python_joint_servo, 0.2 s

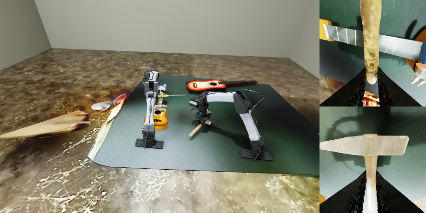R joints 59 125 103 -72 0 94, 206 -10 52, -2 -5 -100, -57 -82 6, 21. L joints 4 138 137 -80 0 84, 500 398 104, 15 1 -99, -97 -17 -15, 24. Camera -812 170 914, 81 11 -57, 14 -99 0
right.servo_j([1.038, 2.174, 1.803, -1.251, 0.008, 1.637])
right.gripper.move(0.021)
left.servo_j([0.071, 2.416, 2.400, -1.397, 0.005, 1.460])
left.gripper.move(0.024)

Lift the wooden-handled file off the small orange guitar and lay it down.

right.servo_j([1.038, 2.134, 1.806, -1.251, 0.007, 1.637])
right.gripper.move(0.000)
left.servo_j([0.069, 2.363, 2.398, -1.395, 0.001, 1.459])
left.gripper.move(0.000)
